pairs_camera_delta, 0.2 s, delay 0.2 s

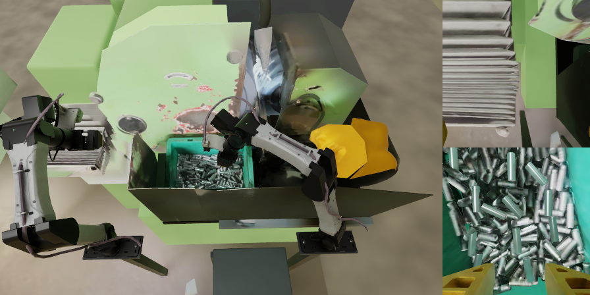R 5 38 929, -32 43 85, 19 -85 50, 32. L -458 -19 811, 0 7 100, 100 -3 0, 94. Camera 973, -1 -53 -84

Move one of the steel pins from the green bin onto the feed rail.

R: position x=+2 y=+30 z=+53 rotation rx=-1.2 ry=+0.6 rz=-4.8 grip=+1 | L: position x=+0 y=+0 z=+0
